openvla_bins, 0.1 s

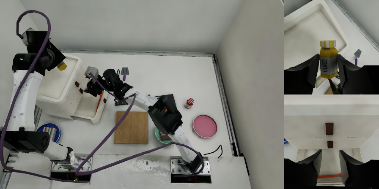R -291 -40 906, -96 -11 27, 23 -86 46, 37. L -394 -159 774, -36 -33 87, 74 -67 6, 40. Camera 963, 2 -47 -88

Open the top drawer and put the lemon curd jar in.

128 128 128 128 128 128 108 128 128 128 128 128 128 79
